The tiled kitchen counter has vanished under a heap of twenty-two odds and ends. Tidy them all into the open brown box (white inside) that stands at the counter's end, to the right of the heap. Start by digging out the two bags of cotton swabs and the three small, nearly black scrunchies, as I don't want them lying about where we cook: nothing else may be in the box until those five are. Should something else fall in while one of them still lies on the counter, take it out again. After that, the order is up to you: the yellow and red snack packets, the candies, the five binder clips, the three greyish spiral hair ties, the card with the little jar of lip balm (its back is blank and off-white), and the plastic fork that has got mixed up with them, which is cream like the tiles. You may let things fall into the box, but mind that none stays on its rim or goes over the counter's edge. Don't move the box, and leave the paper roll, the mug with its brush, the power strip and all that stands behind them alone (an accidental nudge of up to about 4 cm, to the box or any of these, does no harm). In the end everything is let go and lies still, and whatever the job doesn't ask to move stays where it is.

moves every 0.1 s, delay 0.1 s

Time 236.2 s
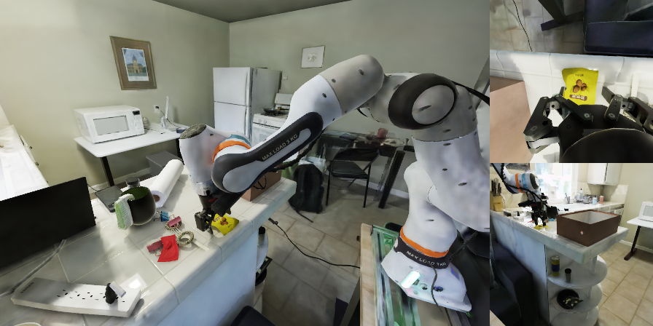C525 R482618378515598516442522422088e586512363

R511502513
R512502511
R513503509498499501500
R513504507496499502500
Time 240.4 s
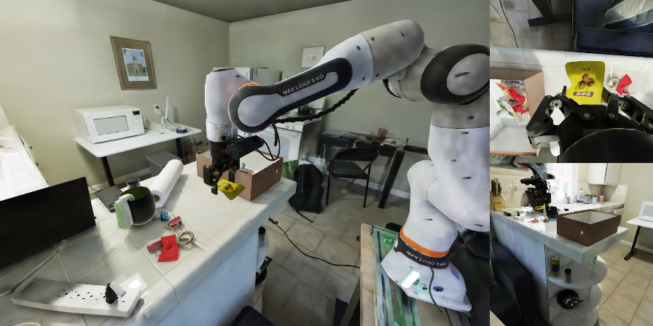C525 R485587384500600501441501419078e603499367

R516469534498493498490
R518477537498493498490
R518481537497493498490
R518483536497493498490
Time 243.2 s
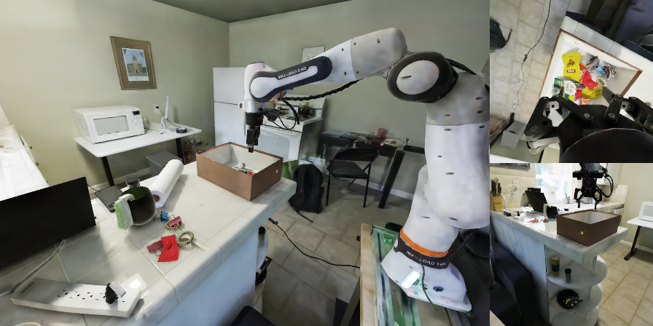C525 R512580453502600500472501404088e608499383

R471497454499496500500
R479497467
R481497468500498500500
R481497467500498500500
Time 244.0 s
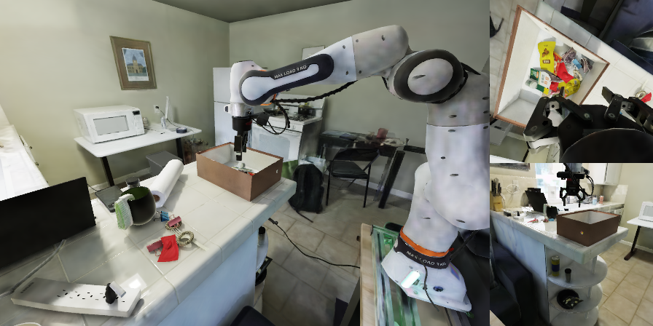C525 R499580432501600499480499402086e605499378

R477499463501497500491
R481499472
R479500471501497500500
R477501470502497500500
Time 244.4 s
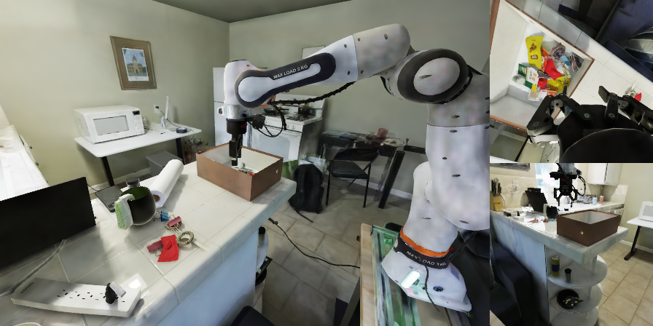C525 R494580421501600498484498401076e604500376

R474502465502496500500
R477501474502498500500
R476503473502497500500
R474504472502497500500
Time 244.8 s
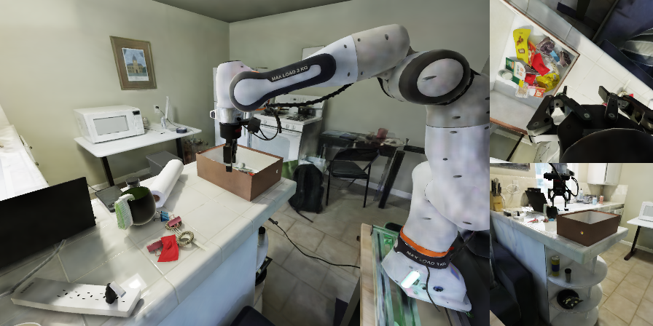C525 R489582411502600498488498401076e602500374

R472506467502496500500
R476504474
R475506472502498500500
R474507471502497501500
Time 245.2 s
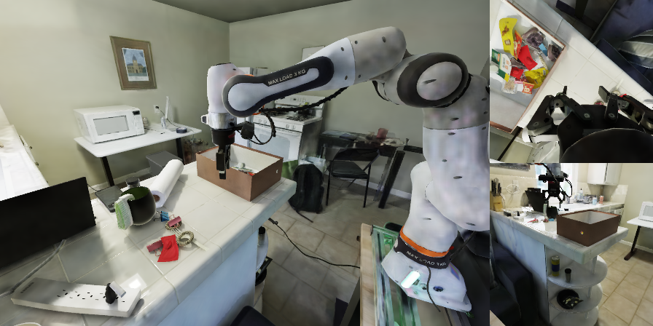C525 R484584402502600498492498400076e599502373

R471509466502497501500
R476506475502498501500
R475508473502497500500
R474508471502497501500
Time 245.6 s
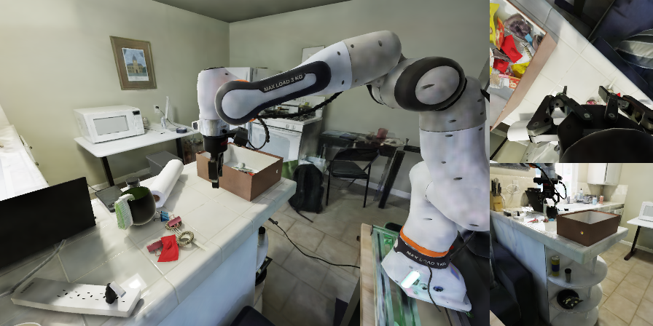C525 R479587392502600498496499400076e595504371

R471510466502497501500
R476507474
R475508472502498500500
R474509470501497500500
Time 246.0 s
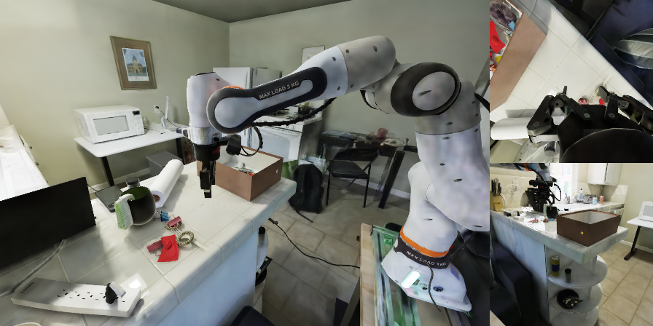C525 R474590383502600499500499400076e591507369

R478506477
R477508473502498500500
R476509471502498500500
R479506476
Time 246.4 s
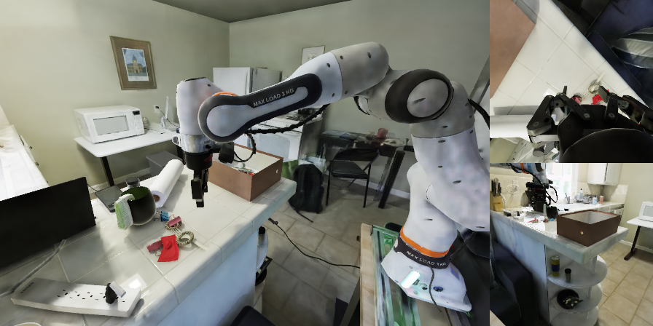C525 R468593376502600498503498400076e587511368

R480506475502498500500
R481506478
R482505479
R484504481502499500500
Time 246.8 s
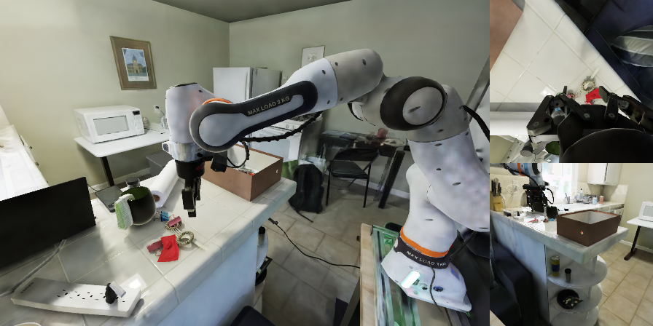C525 R464596368501600498505498400076e583514366

R486503483
R488502486
R490501488
R491500489
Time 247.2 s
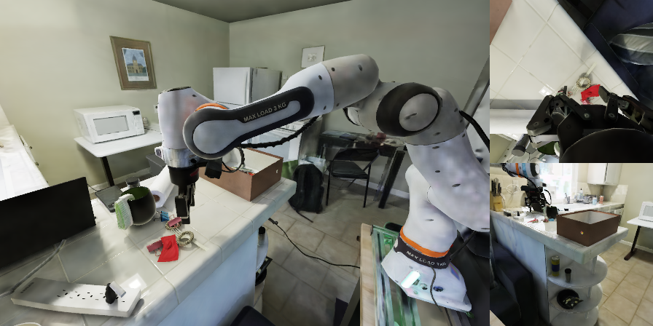C525 R461598364500600499507499400076e581517364

R492500490502500498500
R492500489
R494500490
R495500492
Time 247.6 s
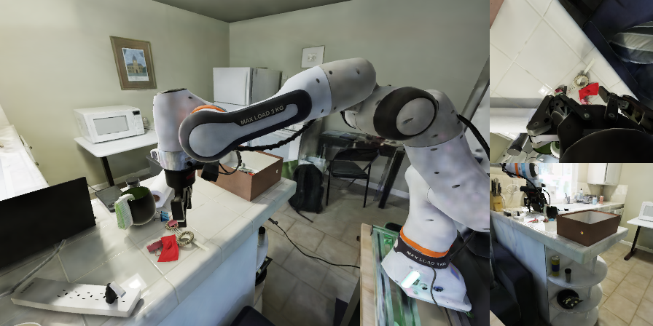C525 R459599362500600498507498400076e579519364

R497499495
R498498497
R499497497
R500497497
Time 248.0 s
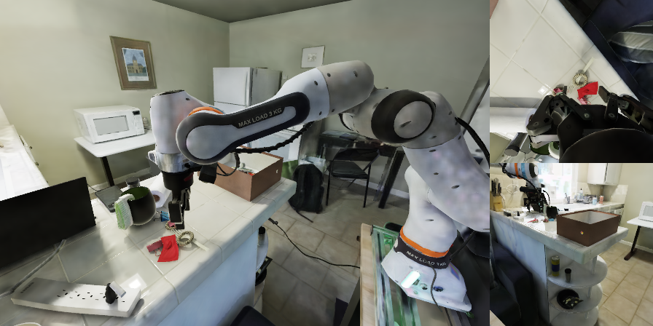C525 R458599361500600499507499400076e578520363

R499497497
R499499498
hold
R499501502
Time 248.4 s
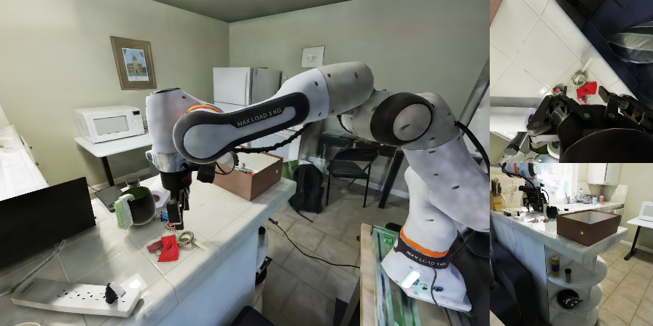C525 R458598359502600500507500400076e577521363

R500501502
hold
hold
hold
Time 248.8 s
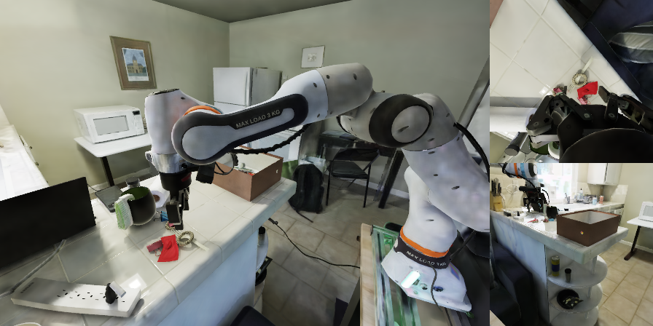C525 R458599360502600500507500400076e577522362

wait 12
R500511500499497501500
R500524500499495501500
R499535500499495501500
R498540500499495501500
R497538501499495501500
R496533501499496502500
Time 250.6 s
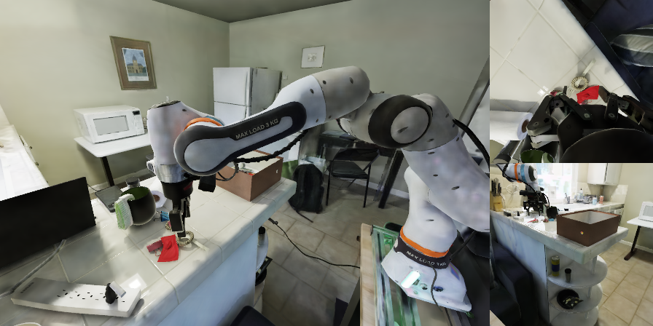C525 R458606360503600500510500401076e576522362

R495527502499497502500
R495522502
R495518502
R495515502
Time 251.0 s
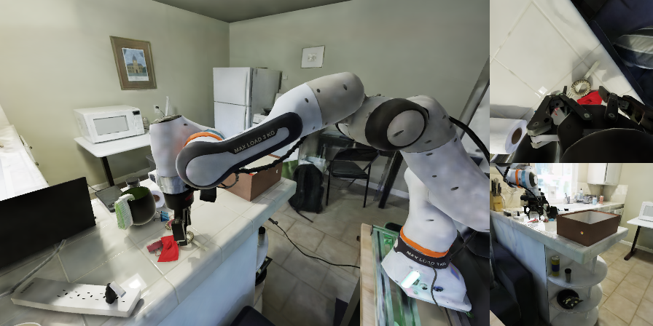C525 R459613359503600500512500401076e575524363

R495515502
R495515502
R495516502
R495514502
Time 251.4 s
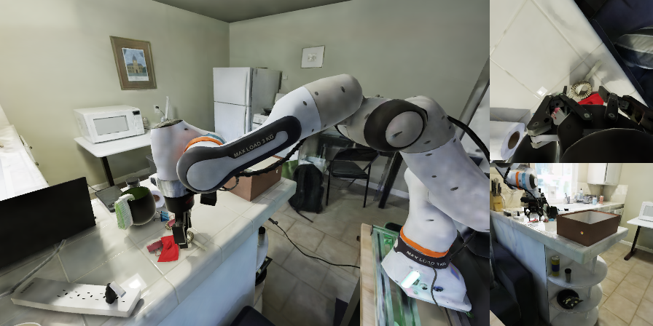C525 R459616359503600500512500401076e575524363

R495512502500499502460
R495510502500499502460
R495508502500499502460
R495507501500499502460
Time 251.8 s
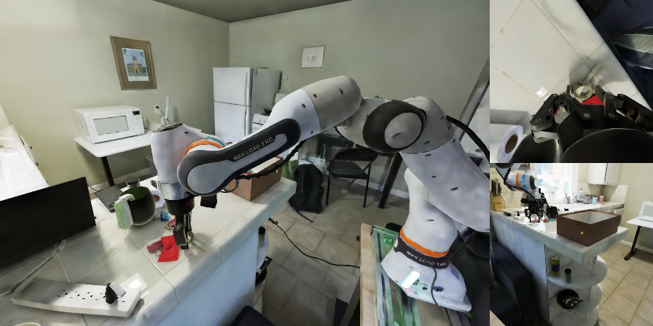C525 R459617360503600500512500401058e575525363

R495507501500499502460
R496507501500499502460
R497507501500499501460
R499507501500499500460
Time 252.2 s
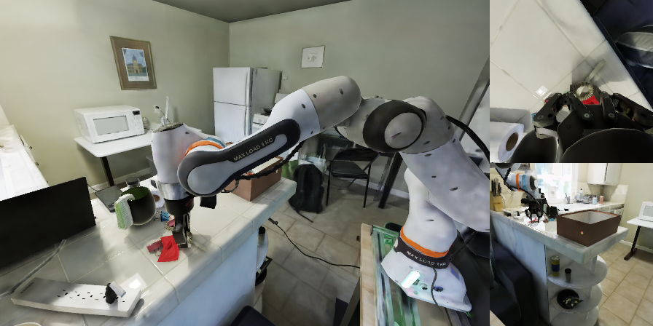C525 R458617360502600500512500401049e575525363

R499507501
R499507501
R499507501
R499507501
R499498501
R499489501
R500471501
R500453501
R501433500
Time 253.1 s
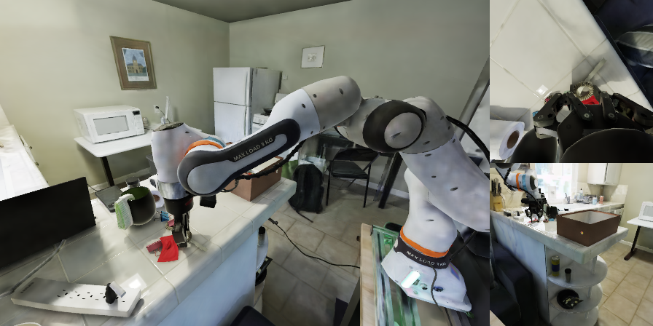C525 R457616360501600501512501401049e575524363

R504420499
R507416504499501498490
R509418508499502498490
R511438521499503498490
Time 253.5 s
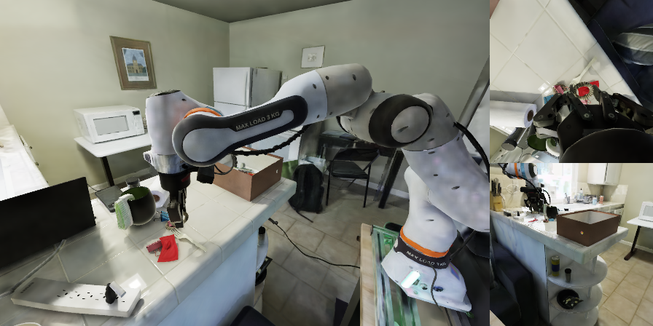C525 R456596361500600501512501401049e577522363

R514456531498503498490
R516471538498504498490
R518480542498504497490
R520483542498504497490
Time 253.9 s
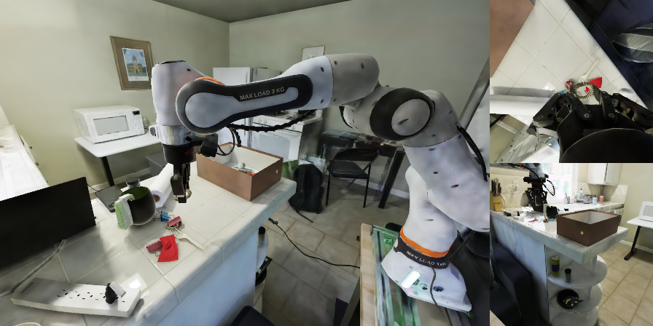C525 R458584372499600502508502400049e579519366

R522484540498504497490
R520486525497502497490
R522486524497502497490
R523485526497503497490
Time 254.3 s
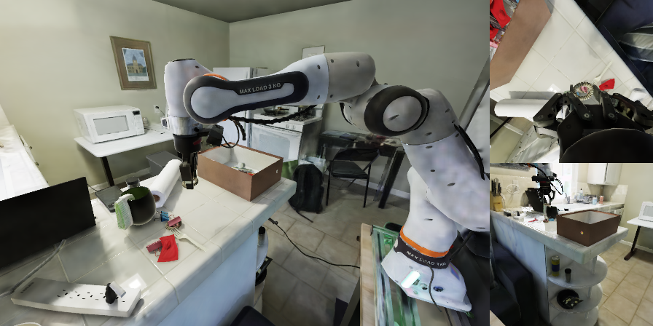C525 R460582386499600502504502400049e580518370

R524484532497504497490
R522485523497503497490
R522485525497503498490
R522486527497503498490
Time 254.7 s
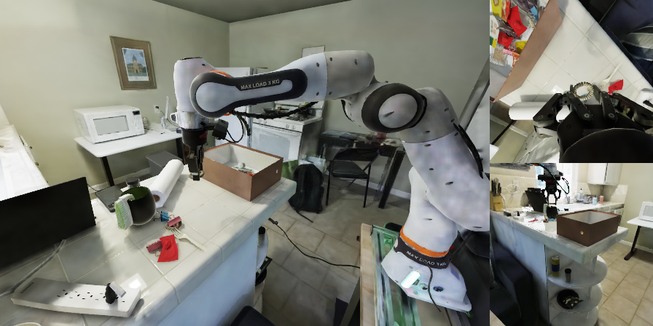C525 R462581395499600503501503400049e582517373

R523485532497504498490
R520486522496503498490
R521487524496503498490
R521487526496503498490
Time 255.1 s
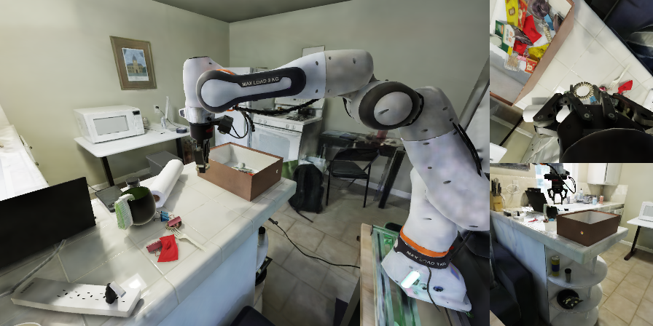C525 R466580408499600503496503400049e583516377

R522486531497503498490
R519487521497502498490
R518488523496503498490
R518489525496503498490
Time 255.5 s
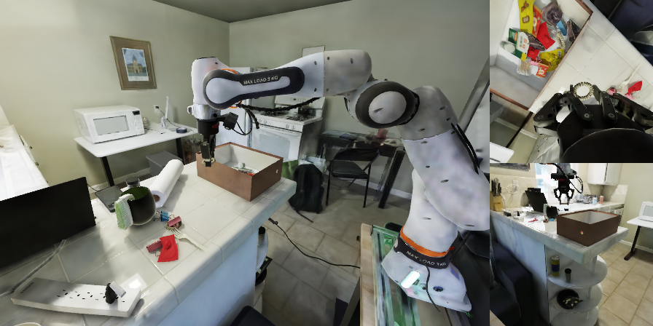C525 R470579419500600503493503400049e585516380

R518489531496504498490
R514489522497502499490
R513490524496502499490
R511491526497503499490
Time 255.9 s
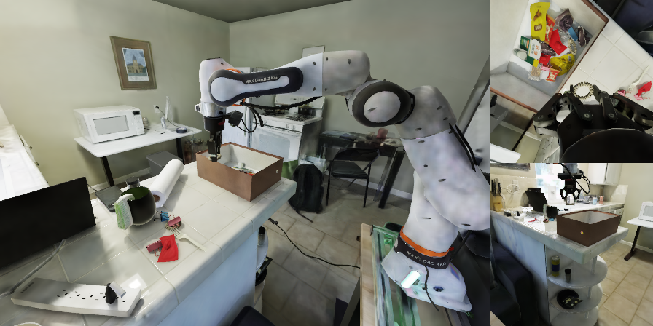C525 R474579429501600503489503401049e586516383

R508491518497502499490
R508494523496502499490
R508496527496502499490
R505496520496502499490
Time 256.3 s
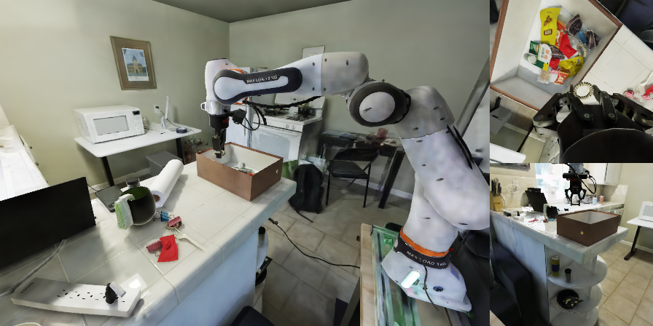C525 R478579438501600503486503401049e586516386

R505498525496502500490
R506499528497502500490
R504497520497501500490
R504497520497501500525
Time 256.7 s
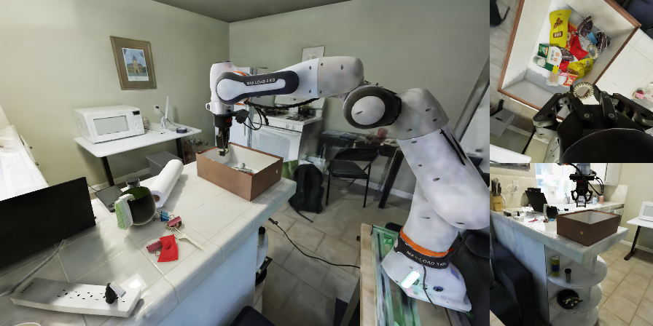C525 R480580447501600502484503401049e586519389

R503497519496501500525
R501494512496501499525
R499492505496500499517
R495491487497500500509
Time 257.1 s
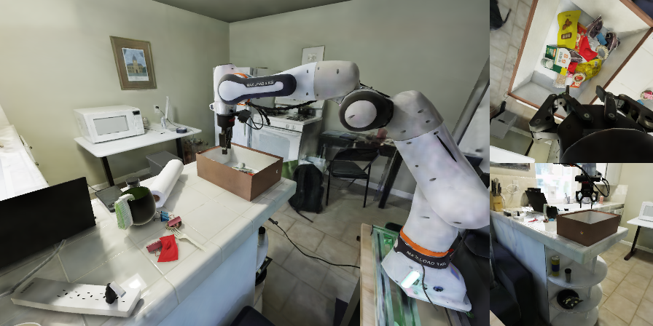C525 R482582456501600502482502402070e585521393

R493491472497501500500e499496491
R491491457497502500500
R491492447498504500500
R494492441498505500500
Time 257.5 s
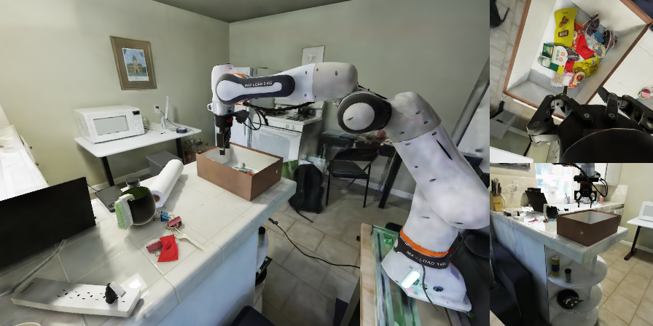C525 R480582451501600501482501402074e584522392

R496492440498506500500
R499492441498506500500
R500493443498507500500
R501495444498507500472
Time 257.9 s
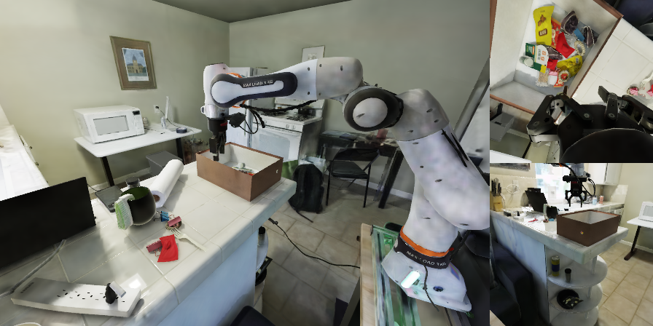C525 R476582436502600501479501402074e584519386

R501497444499507500472
R500498444499507500476
R500499445499507501485
R500500446499507501495
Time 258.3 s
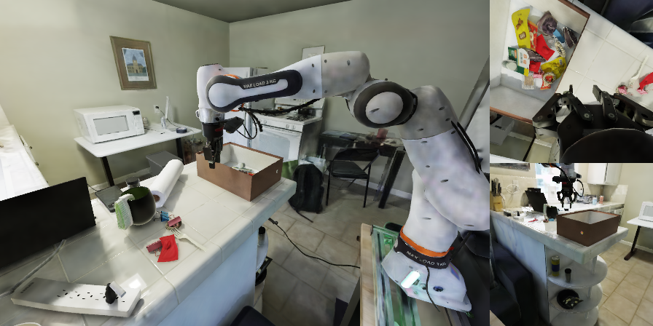C525 R473584421502600500474500403049e585515380

R501501447499507500500
R501502448499508500500
R501503448500508500500
R500504449500507500500
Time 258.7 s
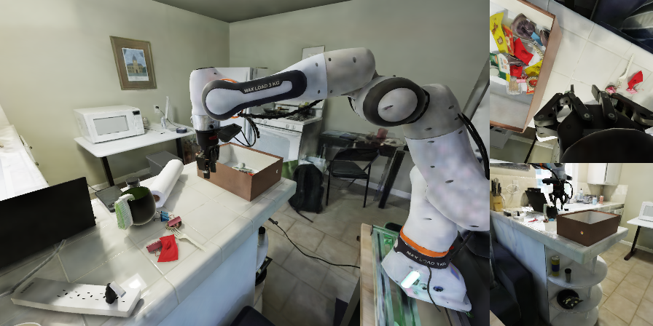C525 R470587406502600499469500405046e586513375

R500505449500507500500
R500505450500507500500
R500504452501507500500
R499504452501507500500
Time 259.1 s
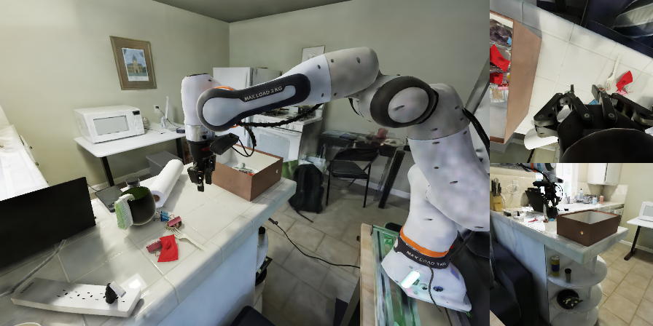C525 R468591391502600499465499406046e585513371

R499504452501507500500
R498505452500507500500
R497505454500507500500
R498503467501505500500
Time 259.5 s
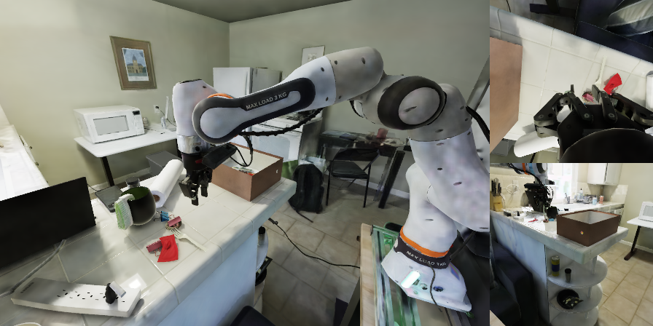C525 R466594377502600499460500408046e584513367

R497503471501505500500
R496503475501505500500
R496503476500505501500
R496502477500504501500
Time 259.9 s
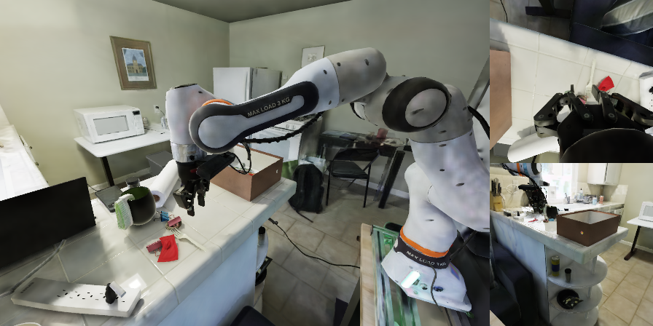C525 R466597368502600499457500410046e584513364

R496501480500503500500
R497500483500503500500
R497499485500503500500
R497498486501503500500
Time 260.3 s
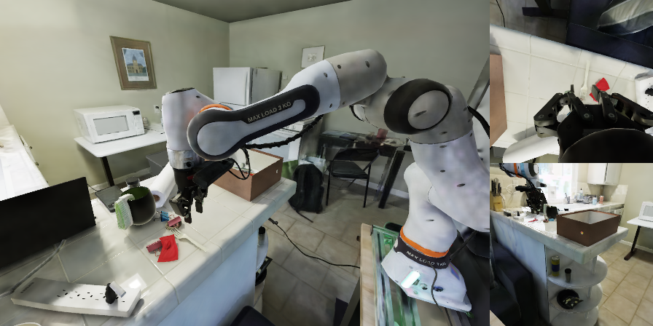C525 R465598363502600499456500410046e583514362

R496498486501503500500
R496497486500503500500
R496497488500503500500
R496496491
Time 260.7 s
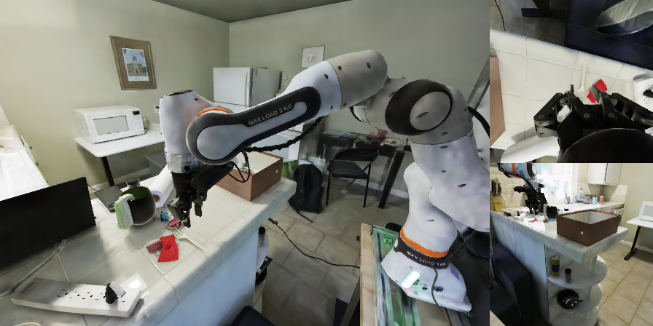C525 R465599361502600499456500410046e583514362

R495495494
R495495495
R495494495
R496495495
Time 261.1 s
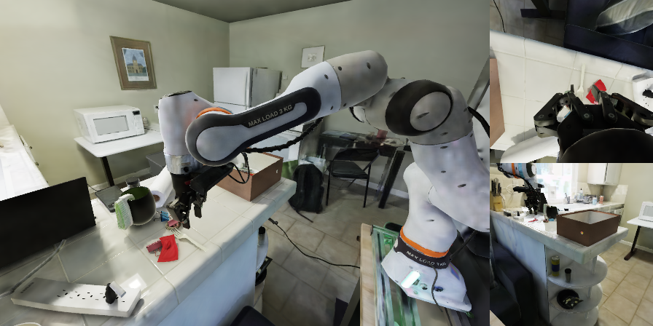C525 R464599360502600499455500411046e582515361

R498496496
R500498498
hold
R503500501
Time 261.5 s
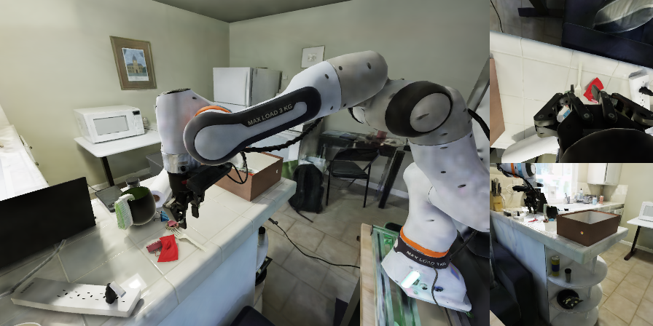C525 R463598358500600499454499411046e582515361

R503500501
R502500501
R502499501
hold
